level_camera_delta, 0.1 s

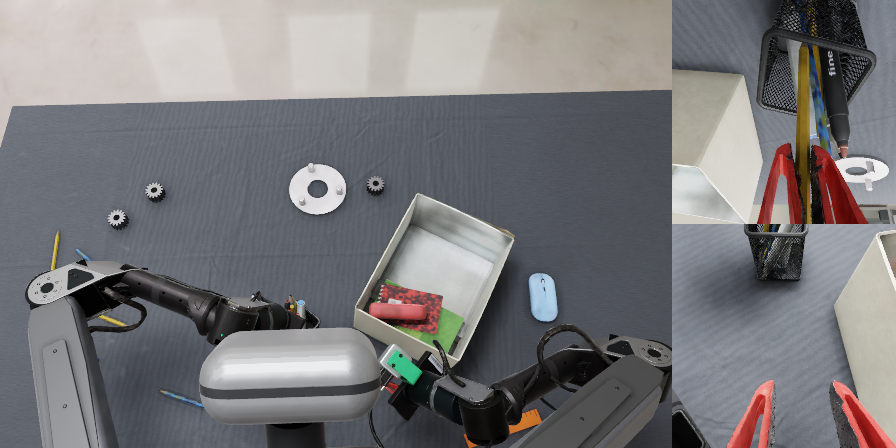R 96 1030 185, -50 76 41, 62 -1 79, 30. L -91 1039 299, 29 90 32, -86 10 49, 6. Camera 1208, 0 90 43, 100 0 0

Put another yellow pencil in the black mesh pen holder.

R500500500500500500501 L498518498499499500494
